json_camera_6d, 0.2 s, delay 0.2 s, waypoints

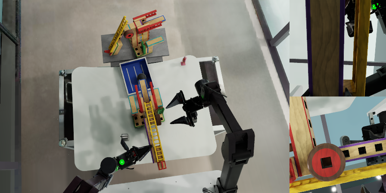R 110 80 1005, -87 41 29, 20 81 -55, 75. L 21 218 983, 89 -43 14, -1 -32 -95, 31. Camera 1200, 0 -29 -96
{"right": {"position": [0.110, 0.080, 1.005], "rotation": [0.458, 0.419, 0.784, 0.202, 0.810, -0.550], "gripper": 0.075}, "left": {"position": [0.021, 0.218, 0.983], "rotation": [-0.454, -0.842, 0.290, -0.007, -0.322, -0.947], "gripper": 0.031}}

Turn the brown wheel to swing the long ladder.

{"right": {"position": [0.075, 0.099, 1.015], "rotation": [0.453, 0.421, 0.786, 0.199, 0.811, -0.550], "gripper": 0.076}, "left": {"position": [0.021, 0.218, 0.983], "rotation": [-0.455, -0.841, 0.293, -0.009, -0.324, -0.946], "gripper": 0.016}}
